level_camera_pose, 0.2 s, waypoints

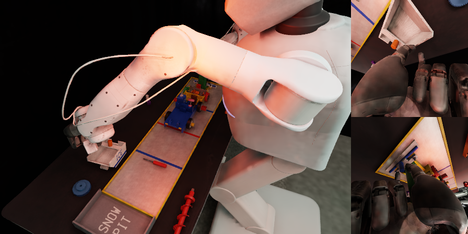R 164 711 1078, -7 100 -6, 89 3 -46, 24, tips -52 -76 196, -48 -108 196, -28 -77 96, -8 -81 90, 9 -89 81. L -310 672 570, 0 100 -1, -96 0 28, 16, tips -50 80 193, -49 105 193, -29 79 95, -10 81 92, 9 87 82. Camera 765, 0 68 73, 100 0 0
R541678519493600494589503454024t500500500i500500500m500500500r500500500l500500500 L423668392500600499404500528016t500500500i500500500m500500500r500500500l500500500

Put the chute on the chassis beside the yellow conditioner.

R541672520492599494589504454028t500499500i500501500 L423668392500600499404500528018
